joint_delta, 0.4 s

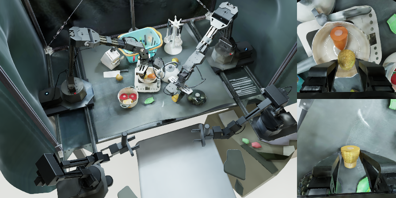R joints 26 17 24 -3 30 2, -193 -78 24, -14 29 -95, 89 45 1, 33. L joints 0 17 13 -4 57 34, -6 58 64, -5 -6 -100, -84 55 1, 34. Camera -905 315 1212, 53 -17 -83, -30 -95 0

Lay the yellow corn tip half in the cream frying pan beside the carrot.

R500500500500500500467 L507508499499484506466
